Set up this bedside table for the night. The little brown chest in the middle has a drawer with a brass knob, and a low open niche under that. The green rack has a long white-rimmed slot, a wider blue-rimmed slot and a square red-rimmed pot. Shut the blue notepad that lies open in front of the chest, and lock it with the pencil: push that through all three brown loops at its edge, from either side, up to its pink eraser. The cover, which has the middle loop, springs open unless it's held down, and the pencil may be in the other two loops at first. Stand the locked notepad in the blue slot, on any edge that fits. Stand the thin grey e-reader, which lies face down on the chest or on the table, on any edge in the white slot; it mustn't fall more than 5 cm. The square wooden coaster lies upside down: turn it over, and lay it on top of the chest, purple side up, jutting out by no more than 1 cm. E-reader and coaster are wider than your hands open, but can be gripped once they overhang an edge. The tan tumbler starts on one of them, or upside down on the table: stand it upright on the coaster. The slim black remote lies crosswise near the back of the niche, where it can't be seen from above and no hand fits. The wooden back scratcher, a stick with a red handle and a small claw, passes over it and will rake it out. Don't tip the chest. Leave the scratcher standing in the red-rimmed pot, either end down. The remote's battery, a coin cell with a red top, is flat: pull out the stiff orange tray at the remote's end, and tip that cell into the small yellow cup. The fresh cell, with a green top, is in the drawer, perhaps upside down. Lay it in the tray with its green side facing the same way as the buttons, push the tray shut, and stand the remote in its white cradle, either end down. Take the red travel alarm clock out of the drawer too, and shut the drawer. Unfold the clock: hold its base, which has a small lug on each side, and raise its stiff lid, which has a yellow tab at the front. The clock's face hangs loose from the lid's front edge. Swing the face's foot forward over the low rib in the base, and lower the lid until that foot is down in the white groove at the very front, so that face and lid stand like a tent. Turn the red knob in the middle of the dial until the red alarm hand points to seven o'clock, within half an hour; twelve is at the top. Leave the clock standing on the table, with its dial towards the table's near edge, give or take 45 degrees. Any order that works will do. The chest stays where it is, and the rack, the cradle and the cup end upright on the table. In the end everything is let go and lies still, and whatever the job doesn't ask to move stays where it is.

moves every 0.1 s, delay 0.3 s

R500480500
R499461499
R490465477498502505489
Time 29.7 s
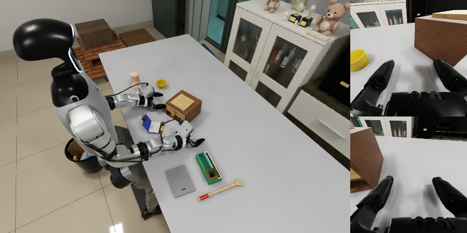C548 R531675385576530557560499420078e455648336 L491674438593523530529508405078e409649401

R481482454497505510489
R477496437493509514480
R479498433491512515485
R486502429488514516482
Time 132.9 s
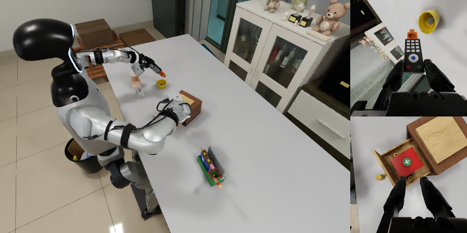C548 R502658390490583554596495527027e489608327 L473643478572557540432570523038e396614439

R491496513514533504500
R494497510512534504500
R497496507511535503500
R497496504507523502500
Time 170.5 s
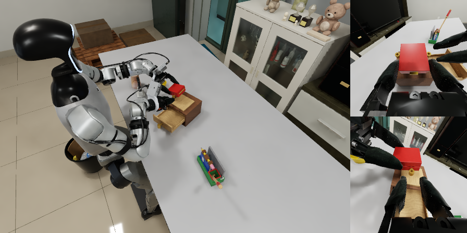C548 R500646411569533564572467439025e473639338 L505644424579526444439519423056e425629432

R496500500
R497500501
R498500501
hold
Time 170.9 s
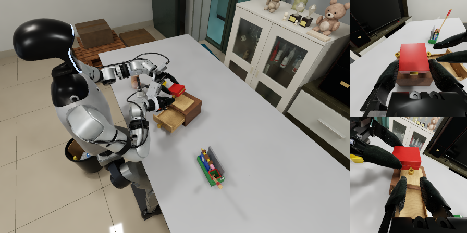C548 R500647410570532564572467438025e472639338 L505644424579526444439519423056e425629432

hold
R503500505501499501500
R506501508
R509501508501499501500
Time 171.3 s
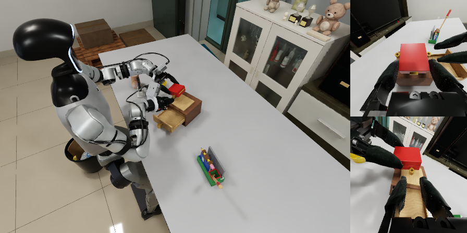C548 R500647410570532564572467439025e472639338 L505644424579526444439519423056e425629432

R507500505
R506500505
R508499505501500500500
R509499506
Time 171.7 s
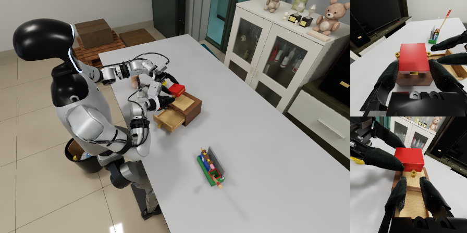C548 R501647413568532566573469440025e473638339 L505644424579526444439519423056e425629432

R509499506502500501500
R508499505
R506499503
R504498501
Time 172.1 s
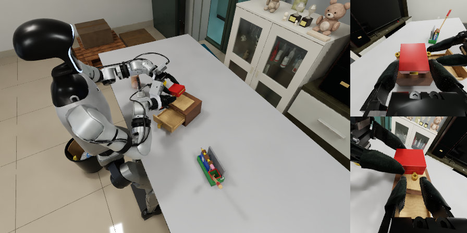C548 R502648415567532567574470440025e473638340 L505644424579526444439519423056e425629432

R504497500
R503497500
R503497500
R503498500
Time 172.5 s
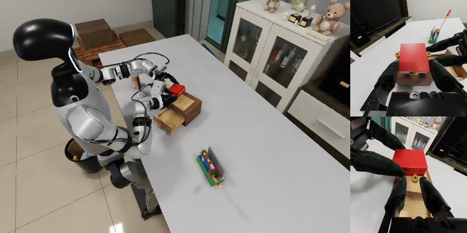C548 R503648416567532567574471440025e474637340 L505644424579526444439519423056e425629432

R502499500
hold
R500500500500500500475
R500500500500500500475
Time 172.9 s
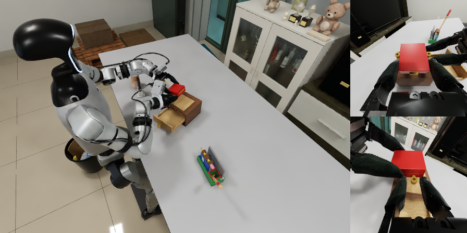C548 R504648416567532567574471439025e474637340 L505644424579526444439519423056e425629432

R500500500500499500488
R500500500500499500488
R499500500500499500488
hold
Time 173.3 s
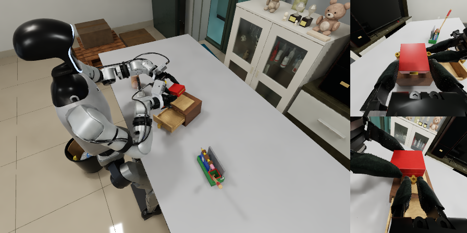C548 R504648416567532567574471439012e474637340 L505644424579526444440519423056e425629432

hold
hold
hold
L500497500505499506490
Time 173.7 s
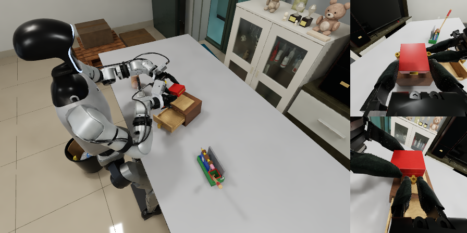C548 R504648416567532567574471440012e474637340 L505644424579526444440519423056e425629432

L500495500510498513490
L500493499514497518490
L500493499514496519490
L500494498514495519490
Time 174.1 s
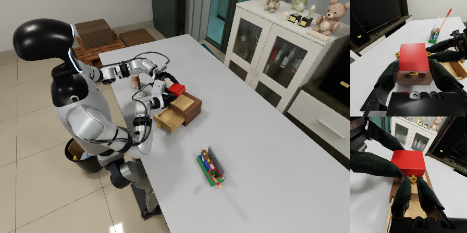C548 R504647416567532567574471440012e474637340 L505643424578530445439519423056e425628432

L501494498514495519490
L501494498515495519490
L501494498515496519490
L502494498515496518490
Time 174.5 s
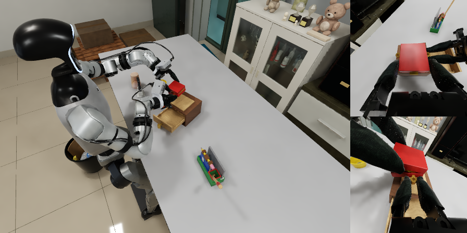C548 R504647416567531567574471439012e474637340 L505640424570555455438518424056e429620436

L503494498514496518490
L503495498514495519490
L503495498514495519490
R499501501 L504495498515495519490
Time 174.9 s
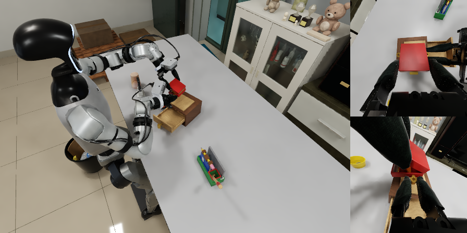C548 R504647415568531567574471439012e474637340 L505638424557576470437518425056e438609434

R499501502 L504495498515495519490
R498501502 L502497501510496512490
R497500503 L500499503505497506490
R497499504 L499499503
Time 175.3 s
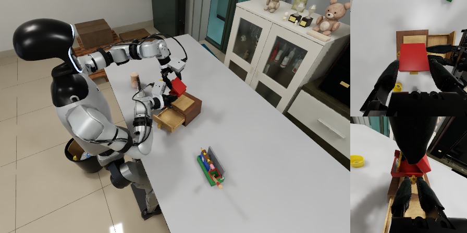C548 R505647415568531566573470439012e474637340 L506635422540591487436517425056e447598427

R499498502 L501497502
R499498502 L500498502498499497490
R499498501 L500499503496500493490
R500498501 L499499502493501490490
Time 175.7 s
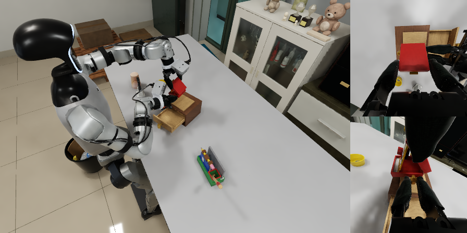C548 R504648415567532566574470440012e474637340 L506635422532594492436516425056e451595422

R501498500 L500499502493501489490
R501498500 L501499501493502490490
R501498500 L501499501493502490490
R501498500 L501499501493502489490
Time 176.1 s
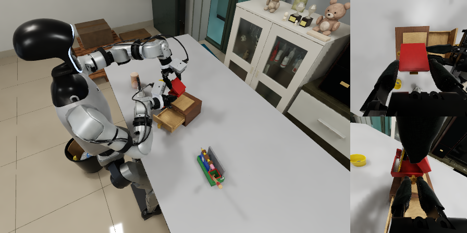C548 R504648416567533567574471440012e474637340 L505636423538592487436516424056e448598426

L501499501493502489490
L501499501493502489490
L501500501493502489490
L502499501496501492490
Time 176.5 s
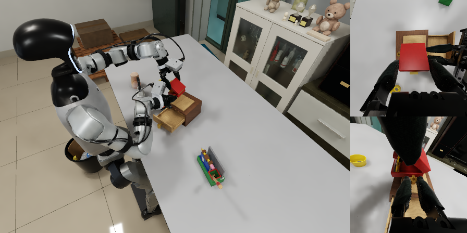C548 R504648416567532567575471440012e474637340 L504637424547585478437516424056e443603431

R501498500 L502497501498500495490
R501498500 L502498501
L502499501
hold
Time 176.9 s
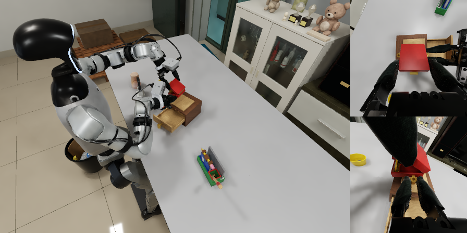C548 R504648416567533567575470440012e474637340 L504638423554579471437516424056e439608434

Le499496501
Le499496501
hold
hold
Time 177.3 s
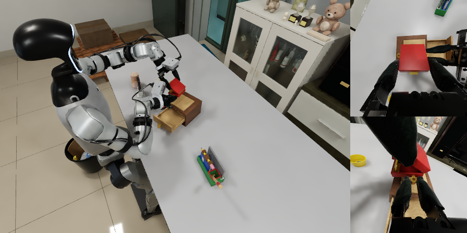C548 R504648416567532567574471440012e474637340 L505637423555578471437517424056e439608434

hold
hold
L500500501501499501514
L500500501501499501513
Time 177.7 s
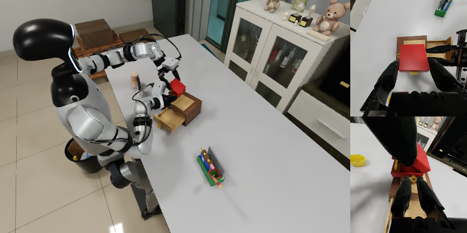C548 R504648415567532567574470440012e474637340 L505637423556578471437517424056e439607434

L499501502500499501512
R502502498
R502502498
R502502498
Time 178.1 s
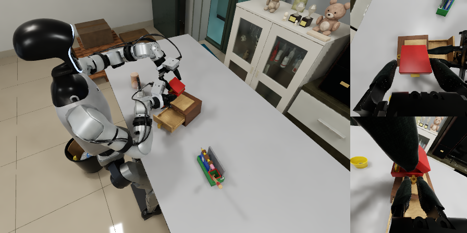C548 R503647416566531568575472440012e474637340 L505637424556578473438518424067e439607434

R502502498
R501501499 L495493502
L491486505
L488481506
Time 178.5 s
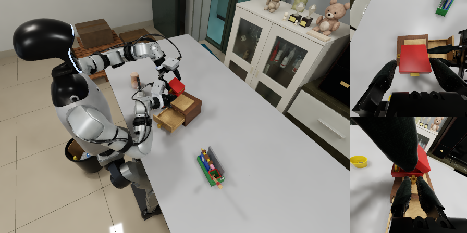C548 R503647416566532568575471440012e474637340 L505638424556578472437517424068e439607435

L488479504
L492487501
L496494499
L499499497
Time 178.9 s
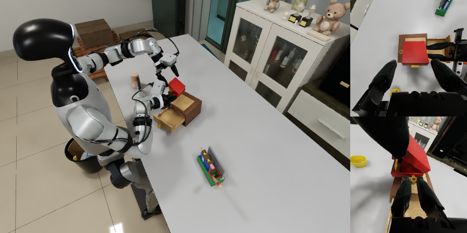C548 R504647416567532567575471440012e474637340 L502633426556578472438517423068e437605436

L500499499
hold
hold
R500502502506498506490 L493505509497504487470
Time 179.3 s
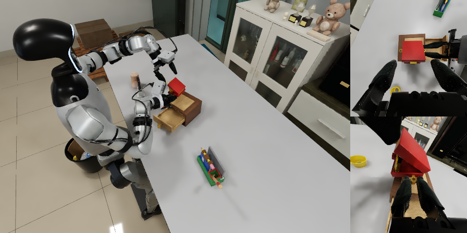C548 R504647416567532567575471440012e474637340 L500631426555578472437517424068e435603437

R499504505513496513490 L485511518494508476470
R499505508518494518490 L485510520493513466463
R499504509520493520490 L495499512495518462478
R500501506514495514490 L499494506500519460488
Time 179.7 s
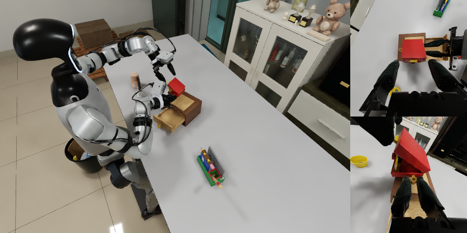C548 R503648416565532569576475440012e474637340 L498635429559575469438517424050e431607438

R500499503508498507490 L497495506503517461500
R499498501503500503490 L497495502504511474500
L498494501503505487500
L499496500501501496500
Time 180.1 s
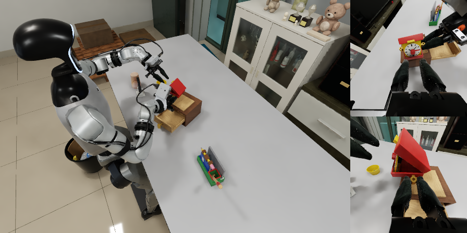C548 R503649419555531578582499442012e472639337 L495638433576545453436538434020e416620439

R498500501
R498500501
L499502499
hold
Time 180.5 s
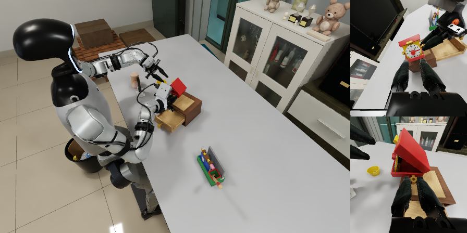C548 R503649419555530578581500442012e472639337 L495637433579534449439551439020e415624437

hold
hold
hold
hold
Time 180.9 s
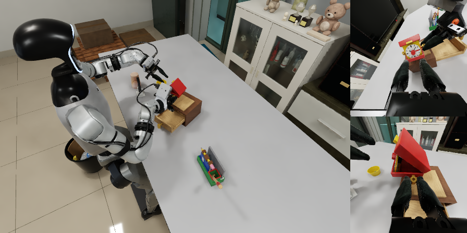C548 R503649419555531578581501442012e472639337 L495637433579533449439551439020e414624437

L503501497487494509500
L506503495473488519500
L507504493463484526500
L507505492460483527500
L507506493460482528500
L507505493460482528500
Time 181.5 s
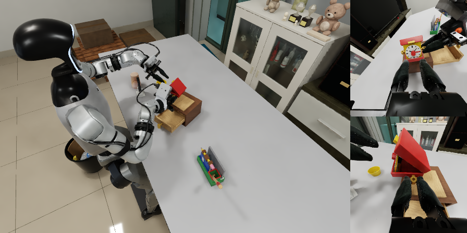C548 R503649419555530578581502442012e472639337 L496638433580533450440531426020e415624437

L508506493467486523500
L509508493474489518500
L506505496486494510500
L502502499494497505500
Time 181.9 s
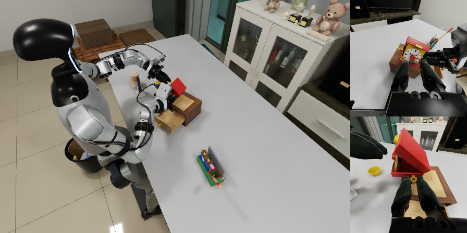C548 R503649419555530578581502442012e472639337 L498640429580534451457476413020e420624436

hold
hold
hold
hold
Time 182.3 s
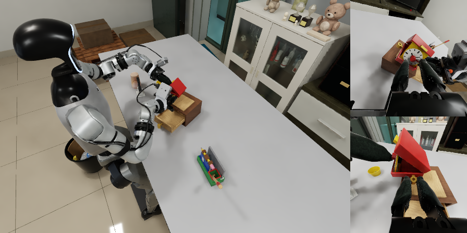C548 R503649419555530578581502442012e472639337 L500642428580535451467457416020e424624435

L503499498502500500500
L506500497504500501500
L505501496504500501500
L503502497
L500502498
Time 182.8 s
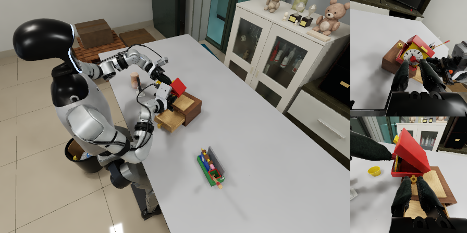C548 R503649419555530578581502442012e472639337 L500641428580535452468457416020e424624435

L500502498
L500501498
L500501498
hold
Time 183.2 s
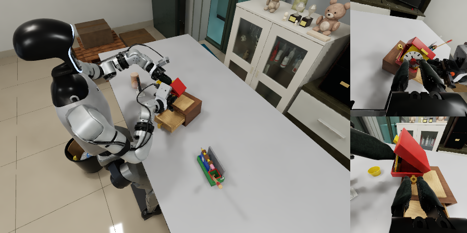C548 R503649419555530578581502442012e472639337 L501641427580537453468459415020e425624435

hold
L500501499500500500481
L500501499500500500481
L500500498499501500489
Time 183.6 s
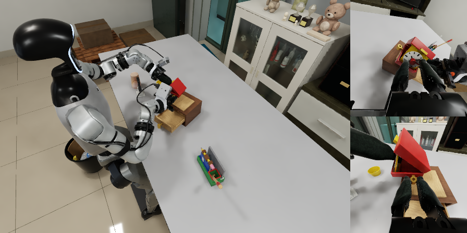C548 R503649419555530578581502442012e472639337 L501641427580537453468459414020e425624435

L500500499499501500489
L500500499499501500489
hold
hold
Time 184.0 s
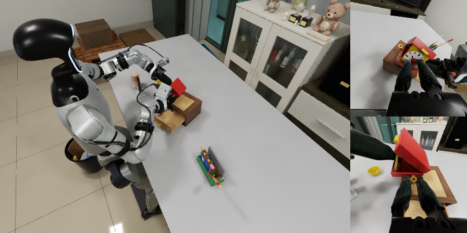C548 R503649419555530578581502442012e472639337 L501642427580538453469460414013e425624435

hold
hold
L500500499513506491490
L500500499526513483490
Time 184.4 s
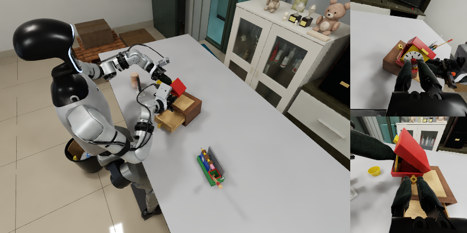C548 R503649419555531578581502442012e472639337 L501642427580538453468460414013e425624435

L500500499537517476490
L500500499540518475490
L500499499540518474490
L500499500540519474490
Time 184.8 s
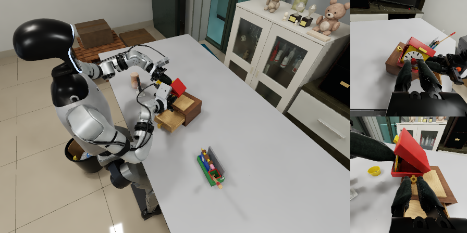C548 R503649419555531578581502442012e472639337 L502642427580537452457479412013e423624435

L500499500540519474490
L500500500540519474490
L499500500540518474490
L499500500540519474490
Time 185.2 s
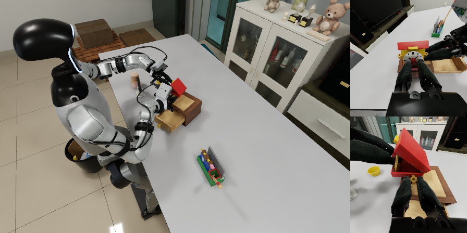C548 R503649419555531578581502442012e472639337 L502641428580536451440532427012e421625436

L498500500540519474490
L498501501540519474490
L498500500539519474490
L498500500539519475490
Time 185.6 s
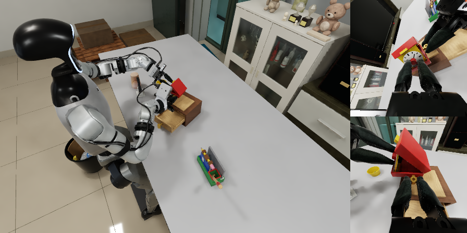C548 R503649419555531577581502441012e472639337 L503640427579536450444576466012e421624436

L498501501525512484490
L498501501512506493490
L498501501502501498490
hold
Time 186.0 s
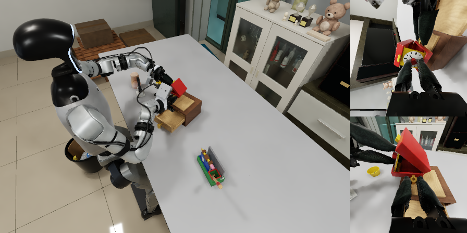C548 R503649419555531577581502441012e472639336 L503638426578536450467593517012e423621437

R499498501
hold
hold
hold
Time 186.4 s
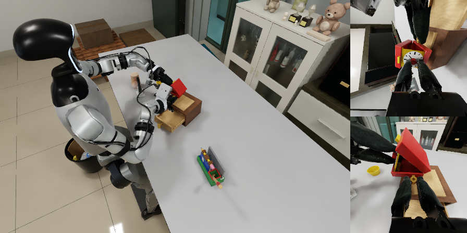C548 R503650419555531577581501442012e472639336 L503639426578537450471593523012e423621437

hold
L500499501500500500514
L500500501500500500508
L500500501500500500506
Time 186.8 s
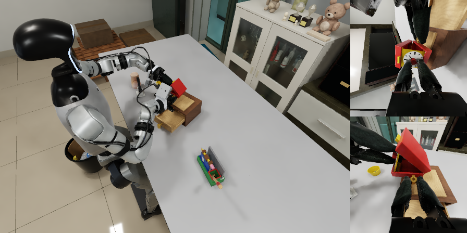C548 R503649419555531578581501442012e472639337 L503639427578536450472593523012e423621437

R502502499
R502502499
R502502499
R501502499 L496497503
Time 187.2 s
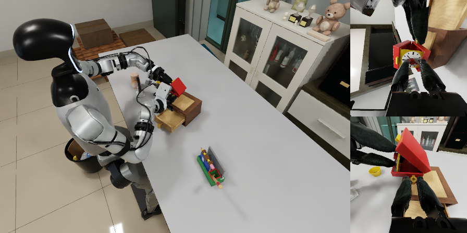C548 R503649419554530578582502442012e472639337 L502639427578536449472593523020e423621437

R501502499 L492495505
R502502498 L490493507
R503502498 L493494504
R503502497 L494494504
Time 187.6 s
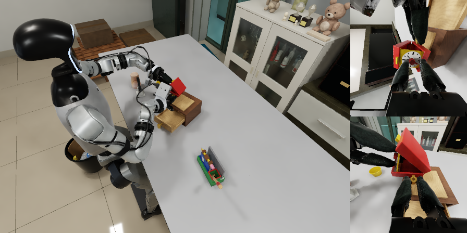C548 R502649419554530579582502443012e472639337 L502639427578537449471593524020e422621438

R502502498 L494494503
L493493505
L493493504
L493494505
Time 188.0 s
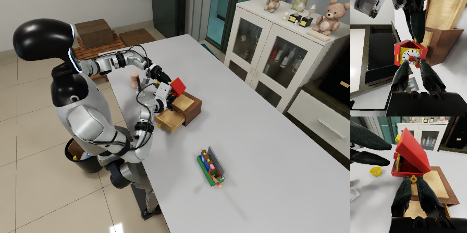C548 R502649420554530579582503443012e472639337 L499638429578537449471593524020e420620438

L494495504
L496496502
L498496501
L499496501
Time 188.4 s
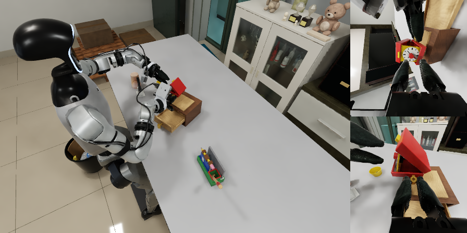C548 R502649419554530578582503443012e472639337 L497637430578537449471593524020e419619439

L500496501
L500497501
L500497502
L500498501
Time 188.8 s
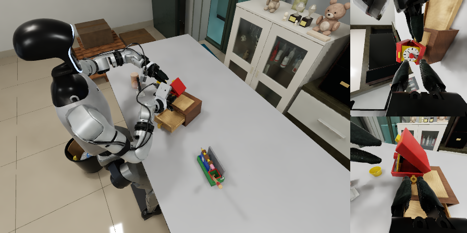C548 R502649419554530578582502443012e472639337 L496636430578537449471593524020e418619439

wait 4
R486500479499498503490
R471501459498496506490
R449501458494485506490
R434498474492473505490
